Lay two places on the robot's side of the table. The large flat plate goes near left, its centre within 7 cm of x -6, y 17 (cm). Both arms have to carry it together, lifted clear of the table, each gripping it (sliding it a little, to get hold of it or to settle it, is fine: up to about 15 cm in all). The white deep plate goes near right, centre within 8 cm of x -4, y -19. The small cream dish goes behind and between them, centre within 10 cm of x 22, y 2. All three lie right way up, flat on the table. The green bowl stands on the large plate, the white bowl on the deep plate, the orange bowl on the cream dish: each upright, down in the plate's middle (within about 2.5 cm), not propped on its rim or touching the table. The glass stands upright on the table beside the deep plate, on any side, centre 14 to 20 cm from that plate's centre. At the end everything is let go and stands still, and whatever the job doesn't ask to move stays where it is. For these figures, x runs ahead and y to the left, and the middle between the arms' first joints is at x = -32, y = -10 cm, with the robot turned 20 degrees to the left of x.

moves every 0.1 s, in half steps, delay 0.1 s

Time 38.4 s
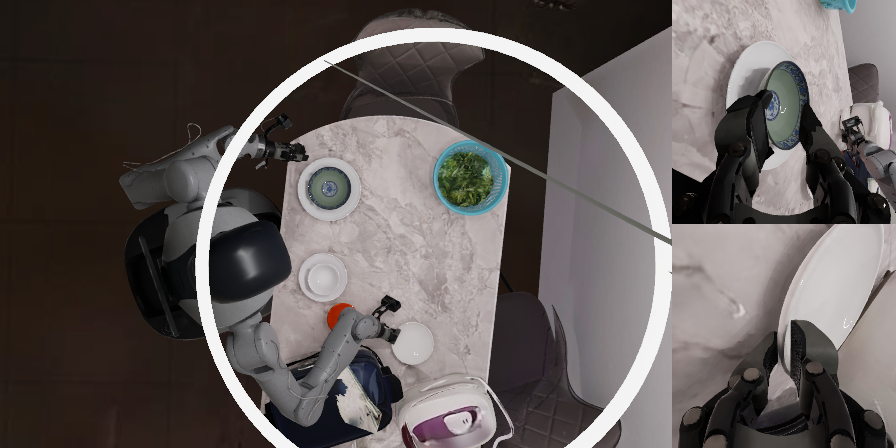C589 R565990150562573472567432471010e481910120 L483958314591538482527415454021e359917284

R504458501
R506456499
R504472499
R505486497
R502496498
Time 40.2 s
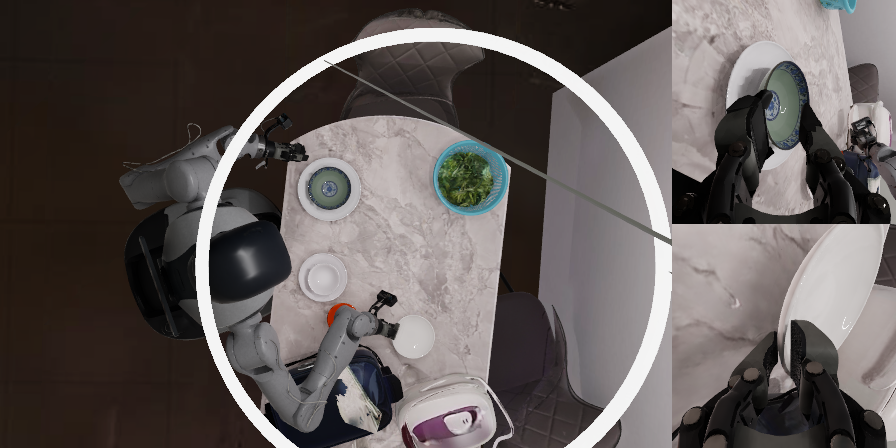C589 R563979160566572480570431481010e482906118 L483958314591538482527415454021e359917284

R464502626500452500492
R467506633502456500492
R469506637502460500492
R475502638502464500492e509556552
R478504642504468501492e510558562
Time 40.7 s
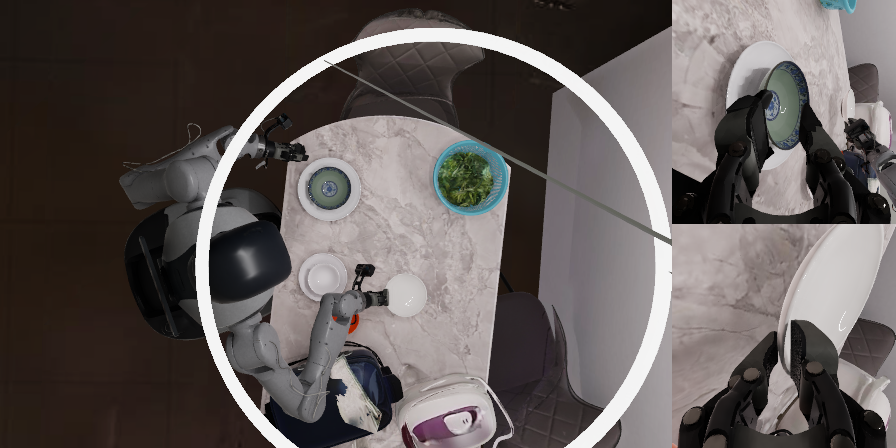C589 R558979192569572507572431510010e484912123 L483958314591538482527415454021e359917284

R481506639504472501492
R481504637502472500492
R485512623502476500492
R487522611504478501492
R489538579502482500492
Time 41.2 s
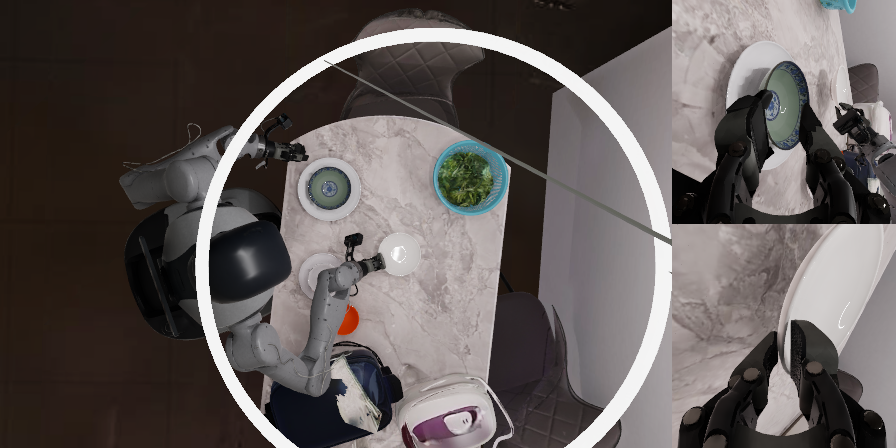C589 R555981224565572524567431526010e487923138 L483958314591538482527415454021e359917284

R492548557500486500492
R494542527500492502492
R496526514
R499510504
R497504504
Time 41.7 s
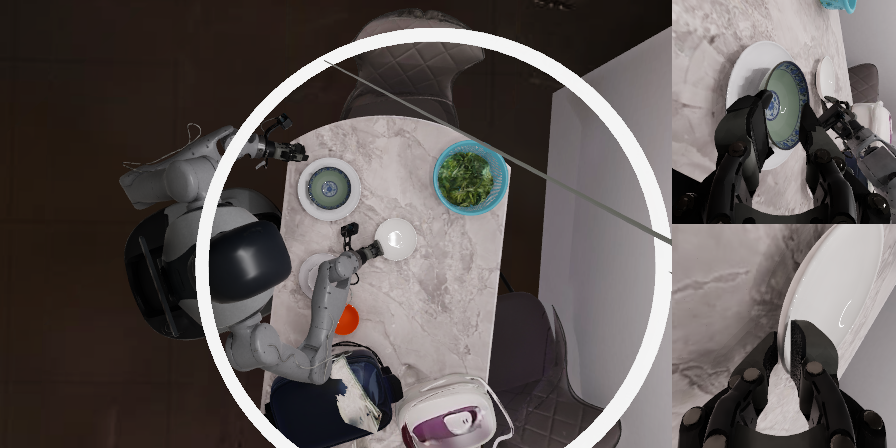C589 R554990233562572529565431531010e489926146 L483958314591538482527415454021e359917284

R495504503
R495504503
R495504503
R495504503
R495504503
R496504501
R498502500
R498502500
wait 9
R500500500500500500514
R500500500500500498513
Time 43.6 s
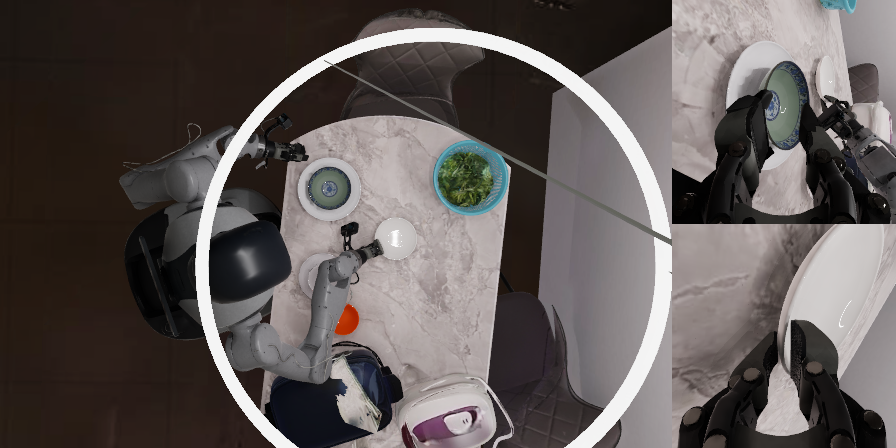C589 R554990234562572530565431531010e489926146 L483958314591538482527415454021e359917284

R491482495500500498510
R481466489
R474446484
R469434479
R480436481507520511500
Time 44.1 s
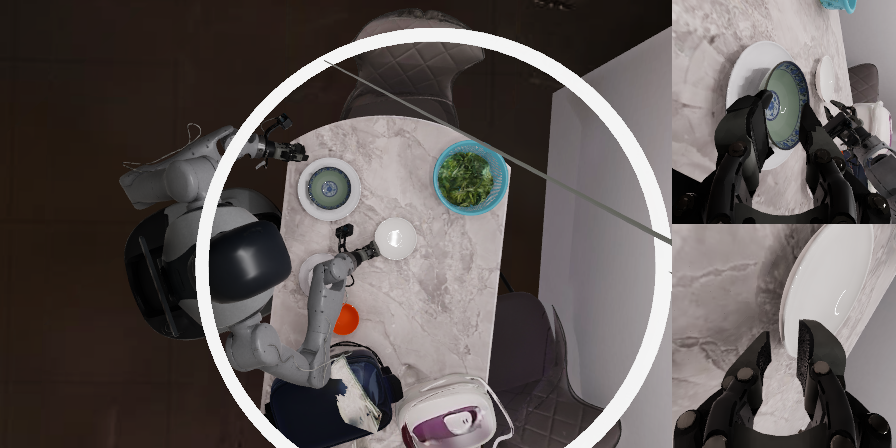C589 R548983232562573529565431532021e488926143 L483958314591538482527415454021e359917284

R493448481511536524500
R505462493518546527500
R511480495524552528500
R512488489533552527500
R511488481537550525500
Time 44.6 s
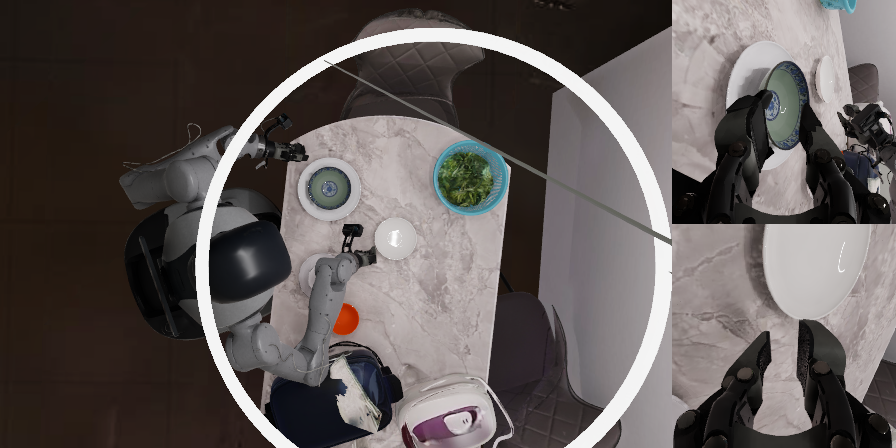C589 R544977227552583520585447496021e485927143 L483958314591538482527415454021e359917284

R510480459545540524500
R510470445554530522500
R510460411554508518500
R507454392554488516500
R488462367541480508500
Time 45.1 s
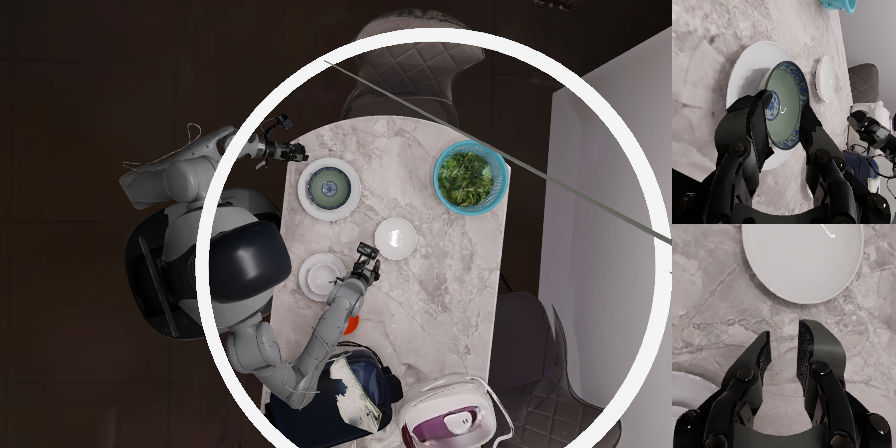C589 R542972219537577551591481462021e475921127 L483958314591538482527415454021e359917284

R469476362530480500500e444332379
R466498408510486501500e466390437
R436512420503490494500
R409512417502490484500
R371528411495492479500e305492495
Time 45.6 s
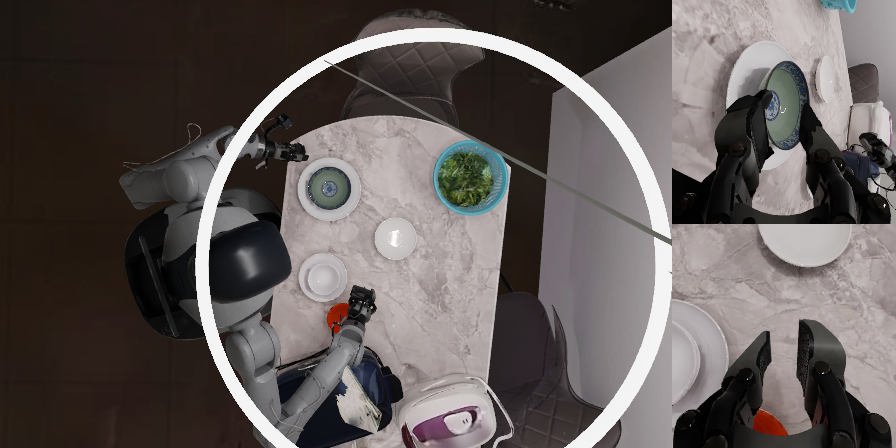C589 R535966198530563572595487472021e460894106 L483958314591538482527415454021e359917284

R360536406489502476500e280484514
R373536424487510480500
R393530443487508478500
R421520461490506484500
R443516472493506491500e422480538
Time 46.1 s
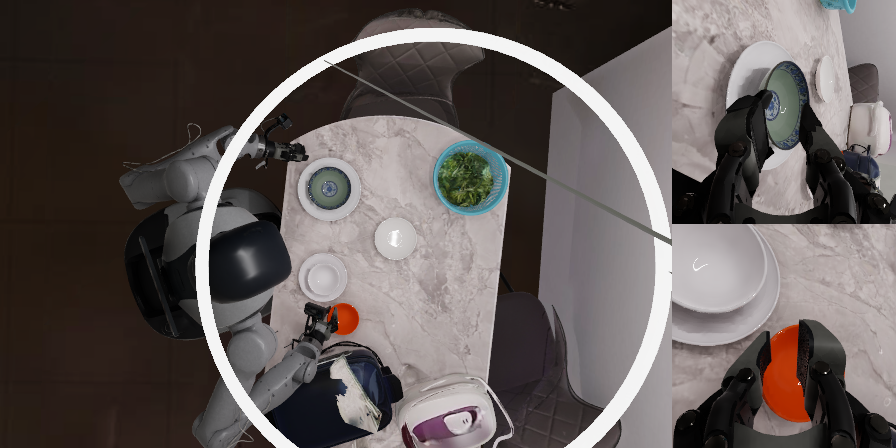C589 R508973181543562566590463476021e421888108 L483958314591538482527415454021e359917284

R475506488497502494500e452500528
R495502493
R506498497
R506498497
R506498497
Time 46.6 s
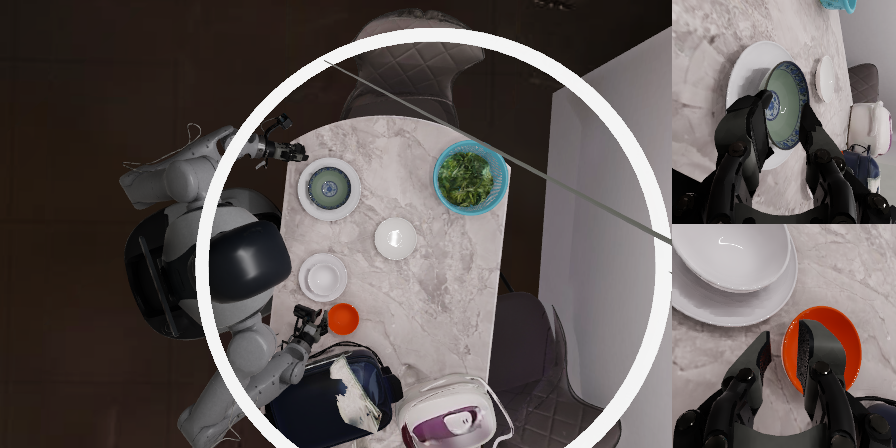C589 R502975179545562564589461475021e413886113 L483958314591538482527415454021e359917284

R505498497
R505498497
R504498499
R504498499
R504498499
R504498499
R504498499
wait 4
R506518499500502502512
R513536496502502502512
R517550496502500500507
R521554495e524550501
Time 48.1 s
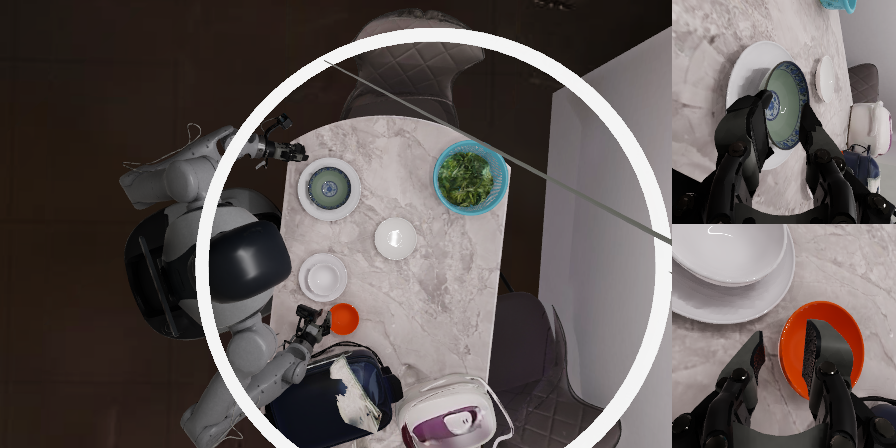C589 R504979178546562564588461474032e414889112 L483958314591538482527415454021e359917284

R519548497e522544505
R519540497
R510522499
R504508501
R500500502
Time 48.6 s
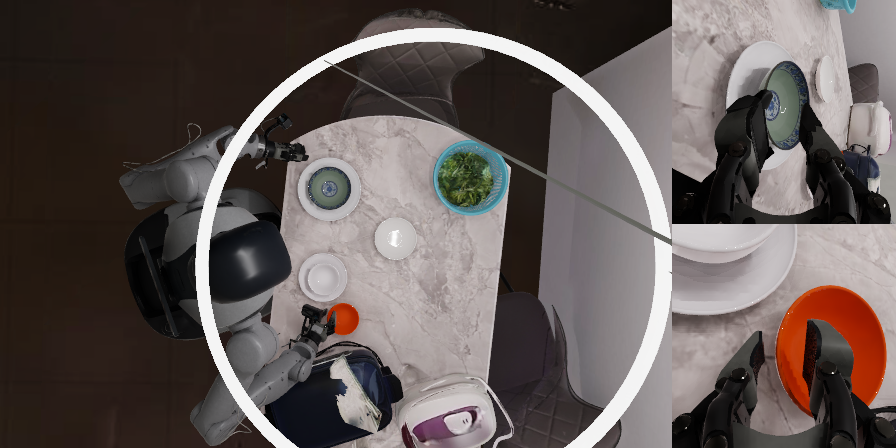C589 R508988177546561564588460474032e419897113 L483958314591538482527415454021e359917284

hold
hold
R498500502500498502468
R498500502500498502468
R498500500500500500481
R498500500500500500495
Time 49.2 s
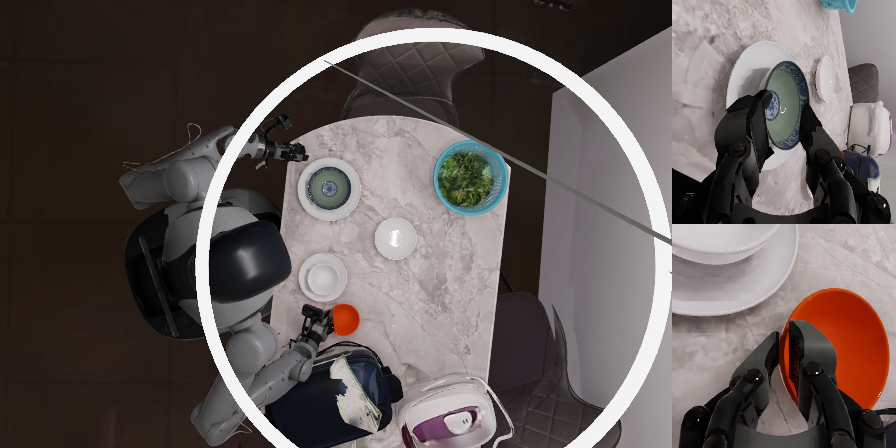C589 R508988177546562564588461475007e419897113 L483958314591538482527415454021e359917284

R498500500500500500495
R500500502502500500495
R498486502
R495472503500498502495
R497464504
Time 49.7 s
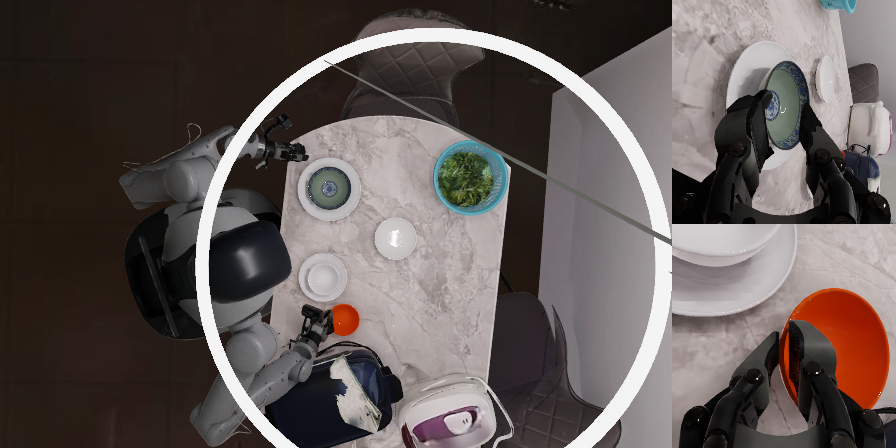C589 R508987177545562564589461475007e419896112 L483958314591538482527415454021e359917284

R499462504
R500478502
R498494502
hold
hold
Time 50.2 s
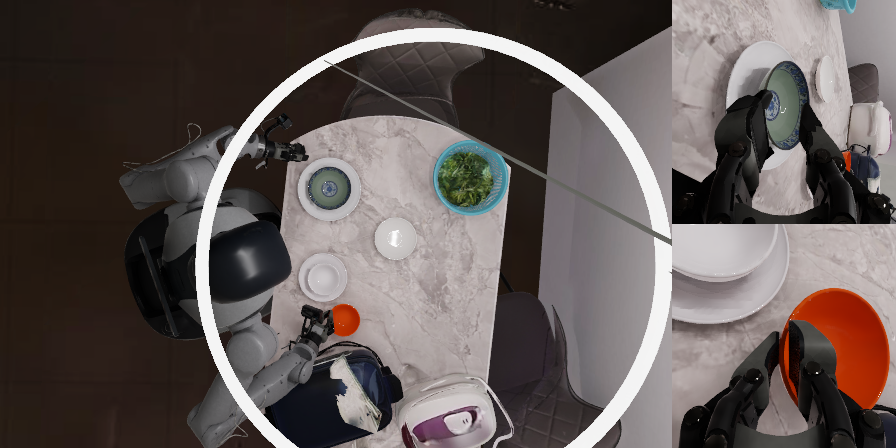C589 R508981178545562565589461476007e418894112 L483958314591538482527415454021e359917284

R510492516
R522482529502498500495
R548464559502492498495
R566458578500490498495
R581458600503488496495
R584466607503488496495
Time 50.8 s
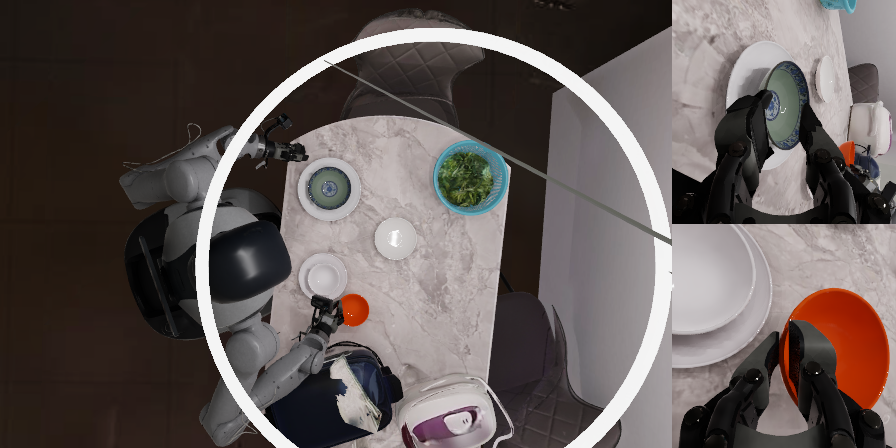C589 R517976189541563566590463479007e427902112 L483958314591538482527415454021e359917284

R585476611501488496495
R585484611501490496495
R585488613503490496495
R585486615505490497495
R578486618505488497495
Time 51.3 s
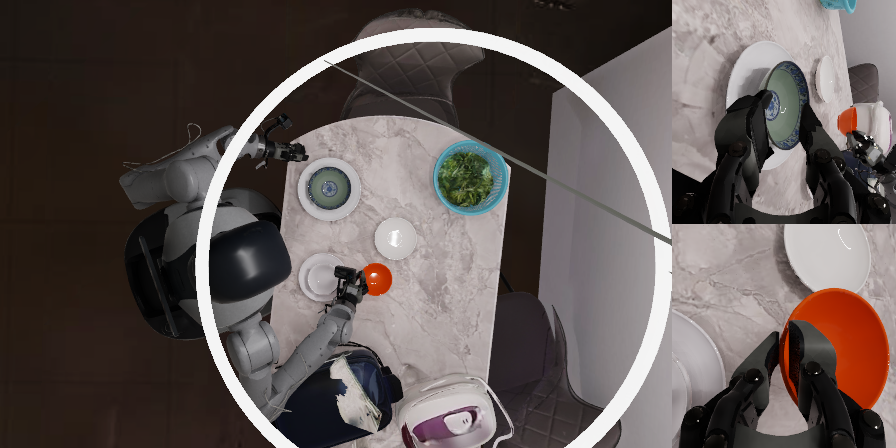C589 R537974216535563569592463487007e454921121 L483958314591538482527415454021e359917284

R572486623503484496495
R556510607502486498495
R544530589504488499495
R533550565502490500495
R529556551500494500495
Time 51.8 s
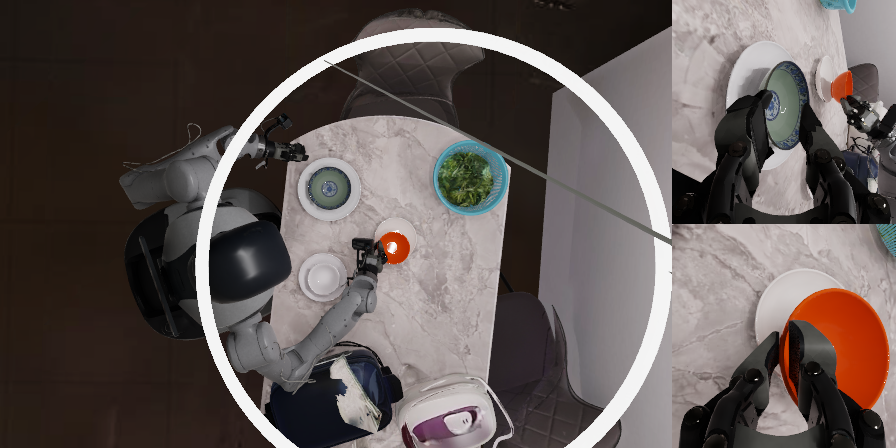C589 R551978241528562573592461497007e472933142 L483958314591538482527415454021e359917284

R518544529
R508530515e518498513
R505514507e512496502
R502506500
hold
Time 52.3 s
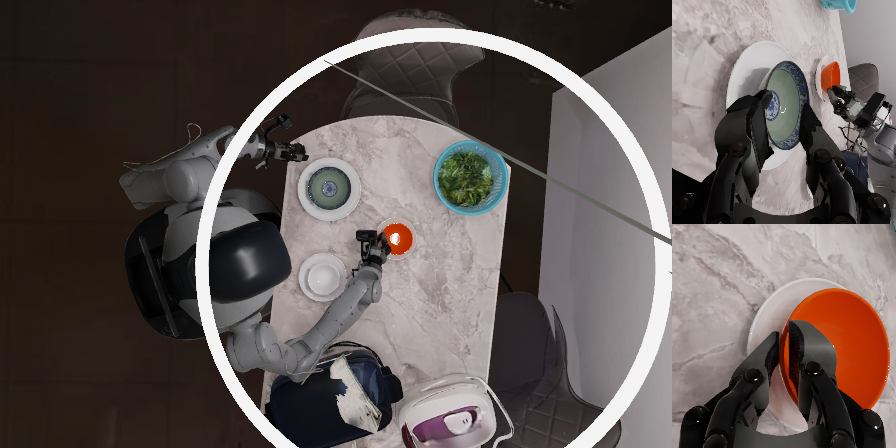C589 R554986246527562574592461499007e477934148 L483958314591538482527415454021e359917284

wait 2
R500500500500500500516
R498500502500500502516
R490482503500500502512
R482464501
R476442501
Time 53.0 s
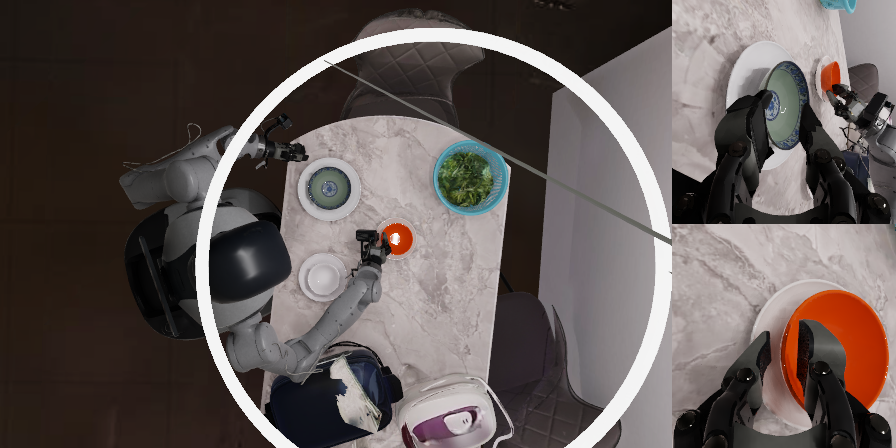C589 R553984247526562574593462499021e476934147 L483958314591538482527415454021e359917284

R472430496
R481428451498524502500
R491436402497548506500
R487446377497558510500
R487448373496560512500
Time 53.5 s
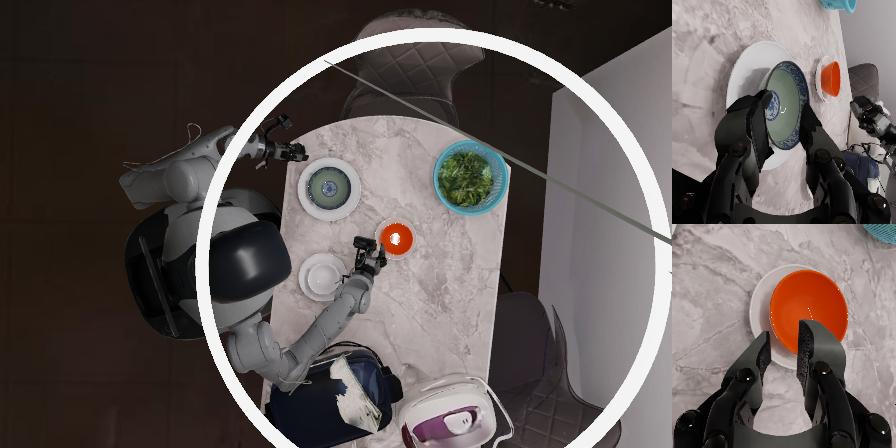C589 R549968233541564565591465478021e467933140 L483958314591538482527415454021e359917284

R488450371499554510500
R492450372499548508500
R494456368499538508500
R498456368499530508500
R501460361497526508500
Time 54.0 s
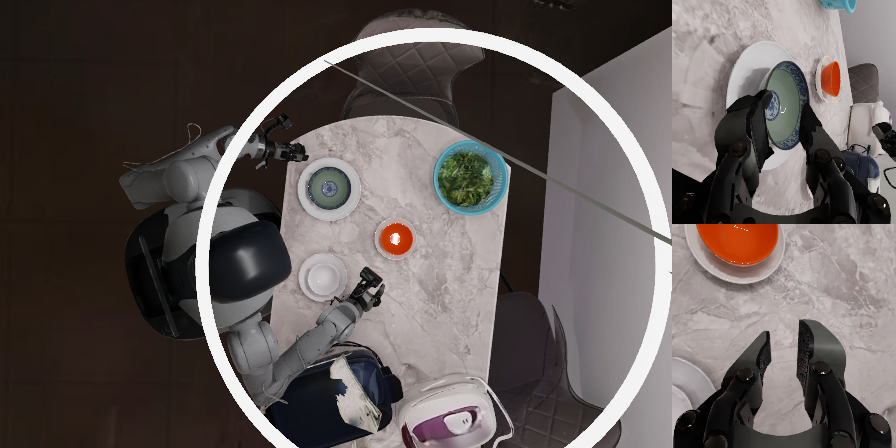C589 R546955200558569542576472441021e451929129 L483958314591538482527415454021e359917284

R503460361497520506500
R505462359497514506500e455460463
R506464357497512504500e460462466
R508466356495510503500
R506468355497508506500
